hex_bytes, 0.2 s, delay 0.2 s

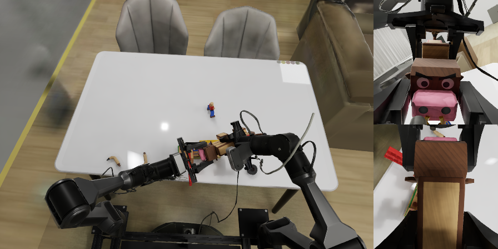R 133 685 319, -55 77 32, -32 -55 77, 31. L 67 697 300, 94 -12 31, 32 55 -77, 44. Camera 960, 0 86 51, 100 0 0

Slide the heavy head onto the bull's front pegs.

7F58077FC7E87EE7EDFFF7F68097FB84781B7D8FFF
